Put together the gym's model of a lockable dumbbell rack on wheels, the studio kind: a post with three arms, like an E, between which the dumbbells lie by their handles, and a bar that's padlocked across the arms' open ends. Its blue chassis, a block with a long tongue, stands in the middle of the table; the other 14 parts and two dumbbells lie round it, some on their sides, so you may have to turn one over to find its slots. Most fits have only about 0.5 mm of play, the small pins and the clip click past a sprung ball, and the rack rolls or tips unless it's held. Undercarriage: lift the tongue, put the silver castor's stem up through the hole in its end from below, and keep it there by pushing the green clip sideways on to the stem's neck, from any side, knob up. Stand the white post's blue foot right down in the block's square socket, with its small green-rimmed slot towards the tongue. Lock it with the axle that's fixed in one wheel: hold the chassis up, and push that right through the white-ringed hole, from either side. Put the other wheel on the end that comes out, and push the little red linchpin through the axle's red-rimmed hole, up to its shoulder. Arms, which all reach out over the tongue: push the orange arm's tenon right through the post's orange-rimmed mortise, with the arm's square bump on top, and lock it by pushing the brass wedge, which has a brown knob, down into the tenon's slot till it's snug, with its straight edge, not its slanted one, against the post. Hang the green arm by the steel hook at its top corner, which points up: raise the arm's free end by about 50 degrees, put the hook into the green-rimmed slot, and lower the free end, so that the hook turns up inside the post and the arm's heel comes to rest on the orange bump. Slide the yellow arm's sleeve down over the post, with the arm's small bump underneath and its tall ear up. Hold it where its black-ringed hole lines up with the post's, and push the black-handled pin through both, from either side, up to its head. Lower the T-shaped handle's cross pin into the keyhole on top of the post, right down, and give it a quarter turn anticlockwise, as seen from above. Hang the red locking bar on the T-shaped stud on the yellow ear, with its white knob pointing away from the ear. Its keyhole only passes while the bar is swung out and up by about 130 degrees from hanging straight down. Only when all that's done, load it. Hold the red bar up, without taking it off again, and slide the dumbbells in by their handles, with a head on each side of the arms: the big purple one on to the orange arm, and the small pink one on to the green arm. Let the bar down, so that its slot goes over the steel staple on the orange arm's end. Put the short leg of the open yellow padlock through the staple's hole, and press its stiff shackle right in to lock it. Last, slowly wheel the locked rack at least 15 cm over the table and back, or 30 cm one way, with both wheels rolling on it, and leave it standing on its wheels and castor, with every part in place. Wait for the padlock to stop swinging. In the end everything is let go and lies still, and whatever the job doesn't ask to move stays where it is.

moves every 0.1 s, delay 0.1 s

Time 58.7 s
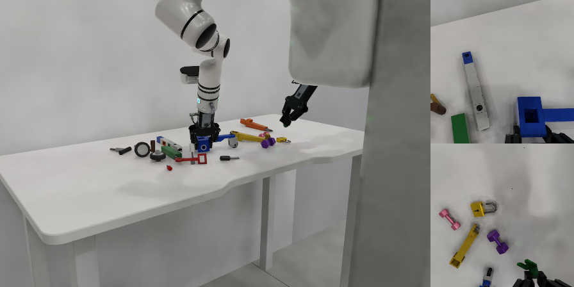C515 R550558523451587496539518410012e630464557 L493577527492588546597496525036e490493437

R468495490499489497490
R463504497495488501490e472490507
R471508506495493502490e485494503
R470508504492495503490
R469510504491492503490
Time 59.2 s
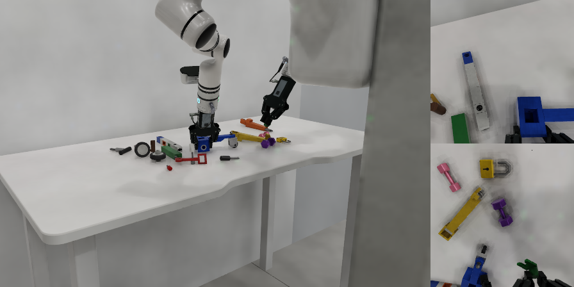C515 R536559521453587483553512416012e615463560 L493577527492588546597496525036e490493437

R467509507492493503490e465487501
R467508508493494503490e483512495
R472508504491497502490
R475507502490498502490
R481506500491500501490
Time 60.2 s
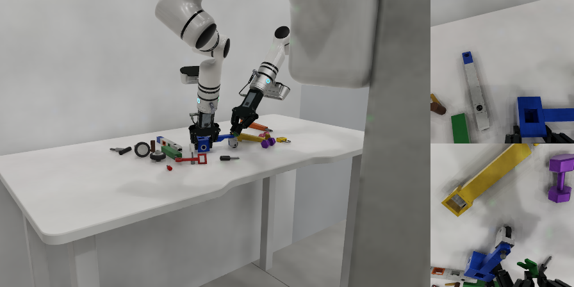C515 R516567524453577457568501427012e601474554 L493577527492588546597496525036e490493437

R491502500498499501490
R492502501498499501490
R494501500
R497500500
hold
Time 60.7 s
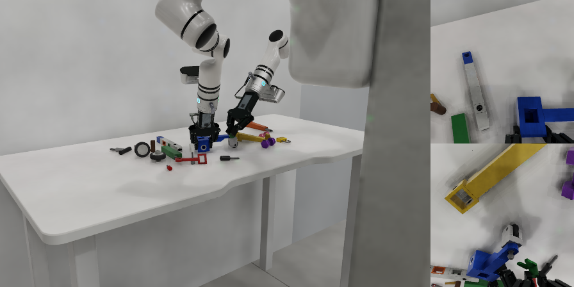C515 R513567524453575455569500428012e597476551 L493577527492588546597496525036e490493437

hold
hold
R499500503499500500490
R499500506498500499490
R499499507
R499499506
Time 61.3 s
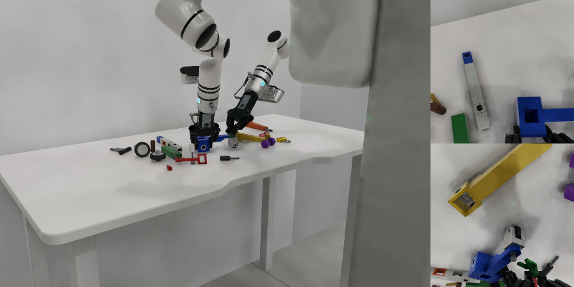C515 R513567526453575454569499428012e596477551 L493577527492588546597496525036e490493437

R500500506
R500501504
hold
hold
hold
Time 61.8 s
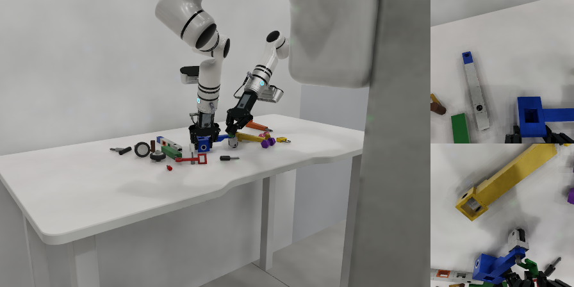C515 R513568527453575453569499428012e595477550 L493577527492588546597496525036e490493437

hold
R500500501
R500501502
R500501503
R500501503
R500500504
R500500504
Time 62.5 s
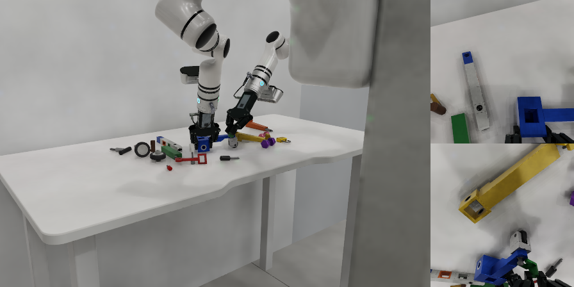C515 R513568529453575453569499428012e594477550 L493577527492588546597496525036e490493437

R500500505
R500500505
R500500505
R500500505
R500500506
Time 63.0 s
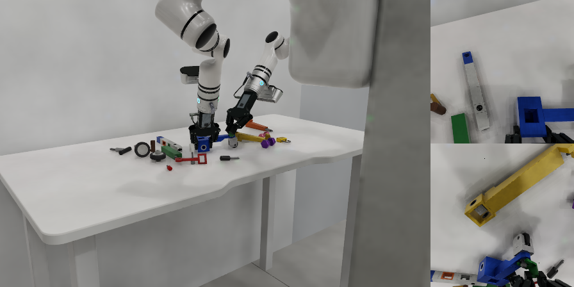C515 R513568531453575453570499428012e593477549 L493577527492588546597496525036e490493437

R500500505
R499500503
R499501502
R500501502
R500500502
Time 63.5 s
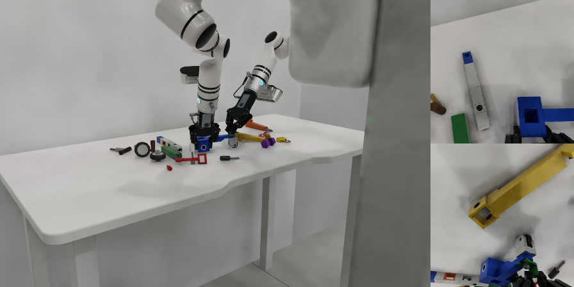C515 R513568532453575453570498428012e592477549 L493577527492588546597496525036e490493437

R500500502
R500500503
R500501502
R500501502
R500501502
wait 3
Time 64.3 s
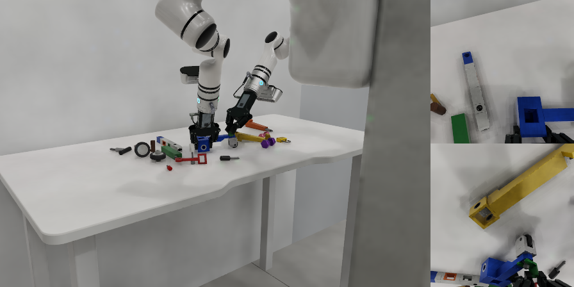C515 R513568532453575453570498428012e592477549 L493577527492588546597496525036e490493437

L500501499500500500514
R500500500 L500501499500500500514
R500500500500500500514 L500500500500500500512
R501500497499499500514 L501498503
R501500497499499500512 L501496502
R499498495 L501494501e494495499
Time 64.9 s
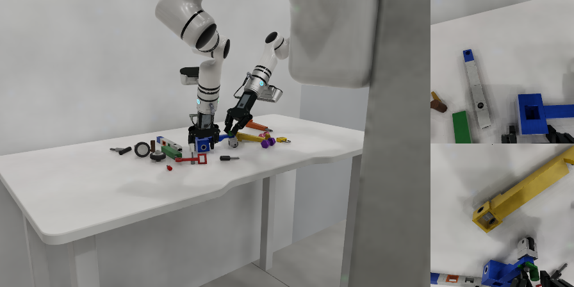C515 R513568533453575454569499428023e592477549 L492578526492588546597497525049e490493437

R500495496 L501490496e492495496
R502493498 L501485493
R507489505 L498478493501499501500
R510486508 L494473493502497501500
R510487508 L484474503505494503482
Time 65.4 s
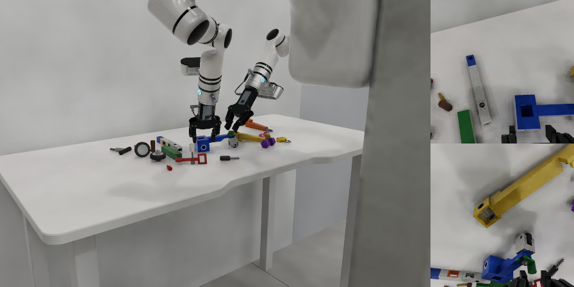C515 R514564535453575453569499428025e594475551 L493568524490587548597497526049e487491434

R509489505 L474479510507491505482
R506493502 L480486509505493503489
R503497500 L481494511505494502500
R501499498 L474499515506493503500e511508501
R501500497 L473500515506493504500e512509502
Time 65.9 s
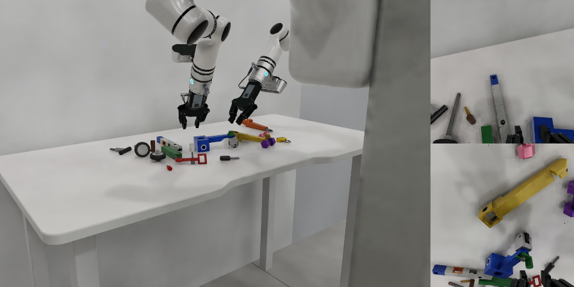C515 R517561537453575453569499428025e598473554 L479562529477581554592500538032e488492433

R501500498 L482509512506493503500
R501500498 L486514511506494502500
R501500498 L489515508505495502500
R500499498 L491510507505496502500
L496507505503498501500
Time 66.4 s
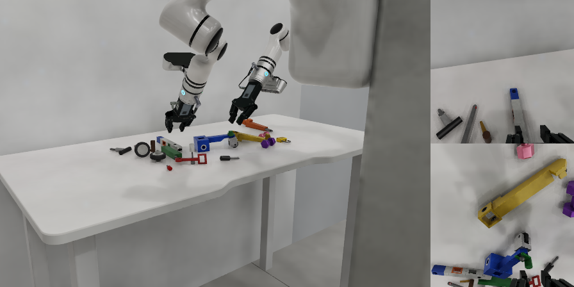C515 R517561537453575453570499428025e598473554 L470567534467574559588501548032e493496433

L498507503502498500500e500500503
L499507502502498500500e500499503
L498506503502499501500
L498506503
L500507502502499500500
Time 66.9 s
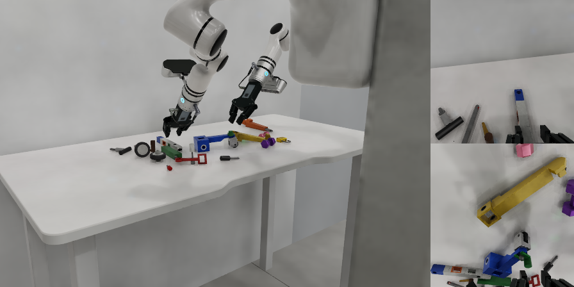C515 R517561536453575453570499428025e598473554 L469570535465572560587501550032e495497434

L499507502502498501500
L501506501e500499503
L502503501e496497503
L499499502
hold
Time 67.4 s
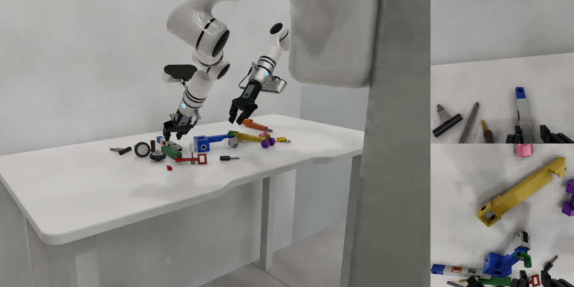C515 R517561536453575453570499428025e598473554 L468573535463571560586501552032e496498435

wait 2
L497505505501499499500
L495509509
L497509510
L500504508
L500503506
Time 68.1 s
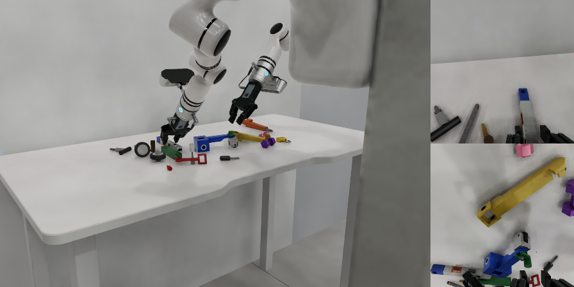C515 R517561536453575453570499428025e598473554 L466576538463571560585500552032e497497439

L499504506e495495509
L499505506e495494510
L497503506
L498503504
L501503505
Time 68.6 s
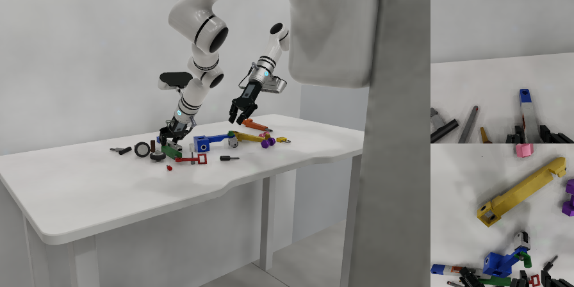C515 R517561536453575453570499428025e598473554 L465578540463571560585500553032e496496442

L500503505
L500501503
L502500502e497497502
L502500501501500499467
L500499501500500500467
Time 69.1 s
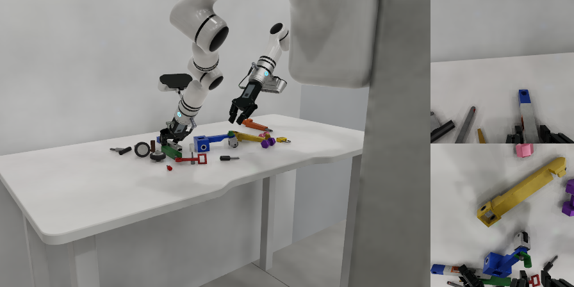C515 R517561536453575453570499428025e598473554 L465579541463571561585499553026e496495444

L499500500500500500480
L500500500500500500482
L501500500500500500482
L501500500500500500482
hold
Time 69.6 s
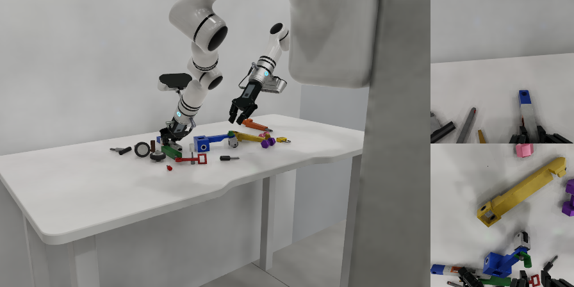C515 R517561536453575453570499428025e598473554 L465579541463570561585499553018e495495444

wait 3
R500500499502498501500 L500497500
R500500497503495503500 L500494500
R500501496505490506500 L498486499500499499490
R500500494506487507500 L497479498
R500500493505486507500 L498481498503494495490
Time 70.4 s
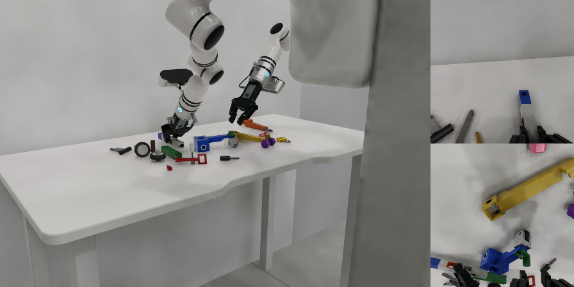C515 R517561535454575452577507436025e598473554 L466575542464571561585497553018e494494443

R499500493506486508500 L499487496505490491490
R498499492506487509500 L501492495506488489490
R499499492506486509500 L502494496506488488490
R500500493505486508500 L503495496506488487490e499501494
R499500493505486508500 L504494498507488487490e500501494
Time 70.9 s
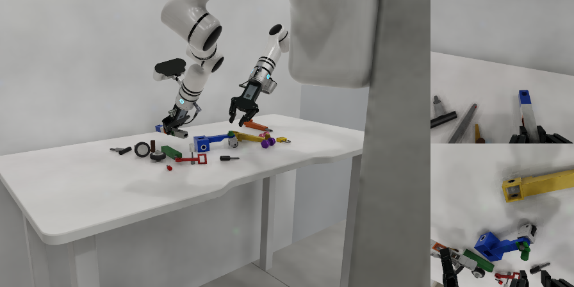C515 R517561531456573448588526461025e597475552 L467569541466571562572477566018e493495439

R498499492506487509500 L502494497506488488490
R499499492506487509500 L502495496506487488490
R500499493506486509500 L505495497506488487490
R500500493505487509500 L505495497506488487490
R499499493505487509500 L504494497506487487490
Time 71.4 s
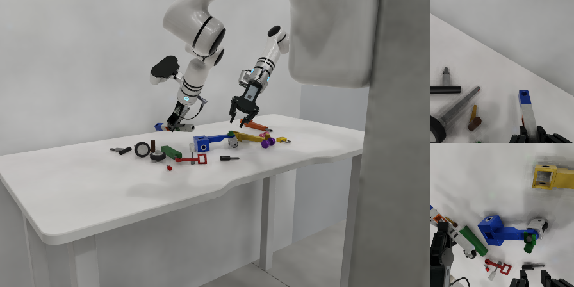C515 R517560527457571444589545490025e595476551 L469565540468571563545452575018e495497435

R499500493505487509500 L505494497506488487490e501502495
R499500493505487509500 L505494498506488487490e499500496
R499500492505487509500 L502494497505488487490
R499499494504490507500 L503494497505488487490
R499499496503493505500 L505495497506488487490
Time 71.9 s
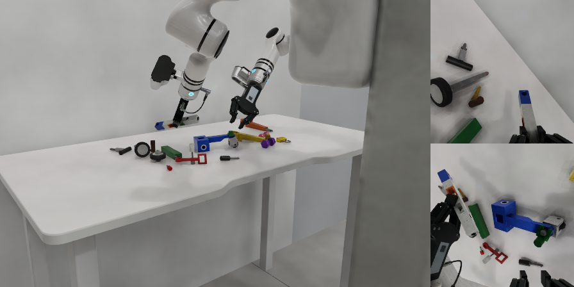C515 R517560524459570441581558513025e594477550 L471562539471571564517438576018e496498433

R499500498502496503500 L505495498505488487490
L504495497505488486490e501501497
L505493498505488486490e498500497
L503494497505488487490
L503494498505488487490
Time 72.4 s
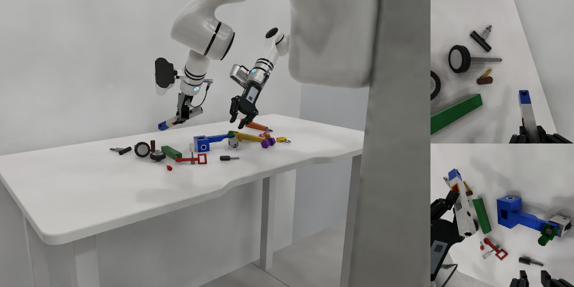C515 R517560523460570441578560518025e593477549 L474559538474571565484430570018e499500431

L506495497505488486490
L506494498505488486490e499500497
L505494498504488487490e496498497
L502493498504489488490
L503492499505488487490
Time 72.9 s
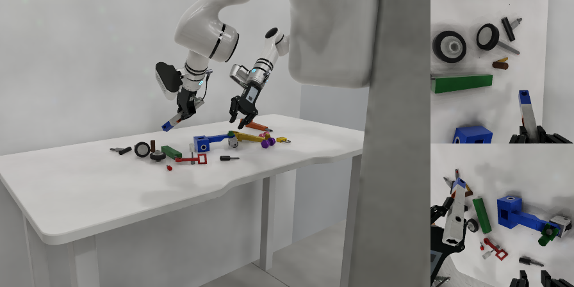C515 R517560523460570441578560518025e593477549 L476555537477571567450433555018e501501430

L506496497504487486490
L508497497504488486490e499500497
L508498497504488486490e495498495
L505498496504489488490
L506498497504489487490
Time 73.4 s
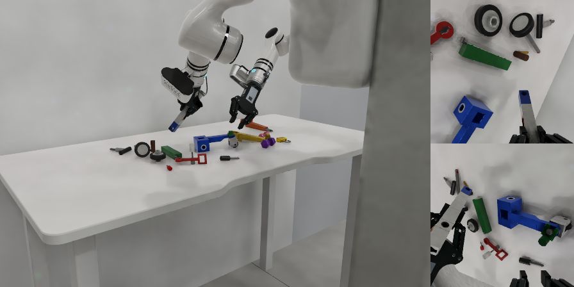C515 R517560523460570441578560518025e593477549 L480553536479571567424445535018e503502428

L507499496504488486490
L508498497504488486490e501500496
L508499497503488486490e497499496
L506498497503489488490
L506497497503489487490
